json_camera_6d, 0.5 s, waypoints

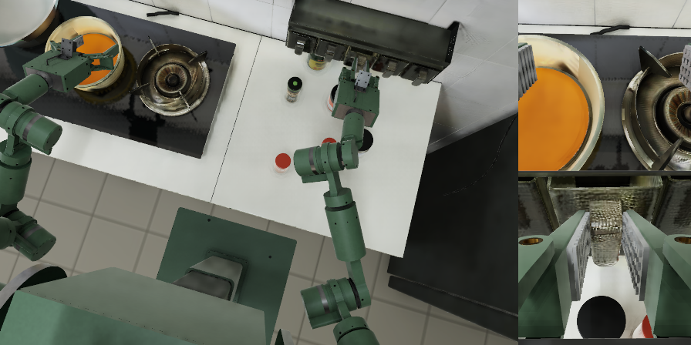R 256 -271 941, 24 -69 68, 96 28 -5, 21. L -402 -327 940, 22 -62 76, 96 26 -7, 85. Base. Camera 1135, 0 -16 -99
{"right": {"position": [0.256, -0.271, 0.941], "rotation": [0.158, -0.663, -0.732, 0.958, 0.284, -0.050], "gripper": 0.021}, "left": {"position": [-0.402, -0.327, 0.940], "rotation": [0.154, -0.745, -0.649, 0.964, 0.258, -0.067], "gripper": 0.085}, "base": [0.000, 0.000, 0.000]}

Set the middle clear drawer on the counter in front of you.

{"right": {"position": [0.215, -0.098, 0.916], "rotation": [0.157, -0.660, -0.735, 0.958, 0.283, -0.050], "gripper": 0.009}, "left": {"position": [-0.402, -0.327, 0.940], "rotation": [0.154, -0.745, -0.649, 0.964, 0.258, -0.067], "gripper": 0.085}, "base": [0.000, 0.000, 0.000]}
